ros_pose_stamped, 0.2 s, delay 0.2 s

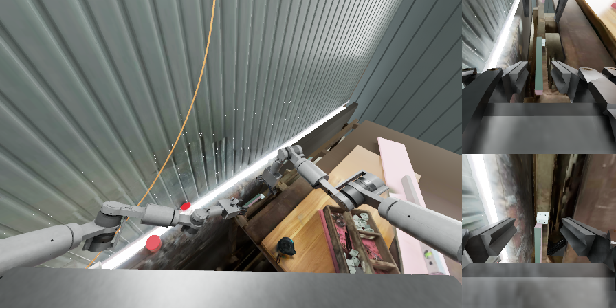R 674 -210 51, 9 9 -99, -76 -64 -13, 71. L 566 -72 54, 49 -59 -64, -76 -65 1, 39. Base. Camera 102 1 907, 72 0 -69, 1 -100 1
right_pose: {position: {x: 0.6739, y: -0.2095, z: 0.0514}, orientation: {x: -0.906, y: 0.419, z: -0.024, w: 0.060}}
right_gripper: {position: 0.0706}
left_pose: {position: {x: 0.5665, y: -0.0719, z: 0.0535}, orientation: {x: 0.824, y: -0.378, z: 0.382, w: 0.180}}
left_gripper: {position: 0.0386}
base: {forward: 0.0000, left: 0.0000, turn_left: 0.000}

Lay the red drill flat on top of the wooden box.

right_pose: {position: {x: 0.6746, y: -0.2103, z: 0.0557}, orientation: {x: -0.905, y: 0.419, z: -0.027, w: 0.062}}
right_gripper: {position: 0.0737}
left_pose: {position: {x: 0.5663, y: -0.0689, z: 0.0564}, orientation: {x: 0.824, y: -0.377, z: 0.382, w: 0.180}}
left_gripper: {position: 0.0402}
base: {forward: -0.0001, left: 0.0000, turn_left: -0.001}
